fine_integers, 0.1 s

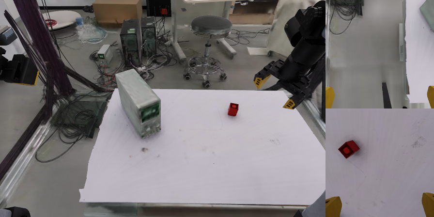R 366 -333 187, 18 2 -98, -76 -63 -16, 81. L 274 353 295, 45 -2 -90, 0 -100 2, 93. Camera -71 -9 552, 71 2 -70, 2 -100 0
36639,-33295,18716,-27366,13026,-2368,8096,27435,35343,29455,30410,91,7140,9300

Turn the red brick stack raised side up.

39112,-32190,16917,-25206,15932,-1238,7998,27435,35343,29456,30410,91,7140,9300
